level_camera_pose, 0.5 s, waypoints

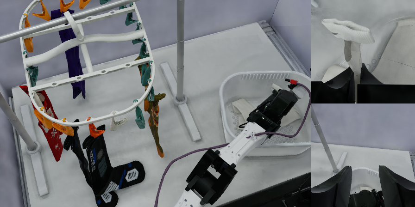R 411 642 519, -49 -8 87, 87 0 49, 39. L 410 1018 655, 40 46 79, 75 34 -57, 4. Camera 1097, 0 84 54, 100 0 0
R603660380451492587587500549039 L602754414540546579575534443004

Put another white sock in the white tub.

R603660379451492587587500550058 L602755414540547579574534442050
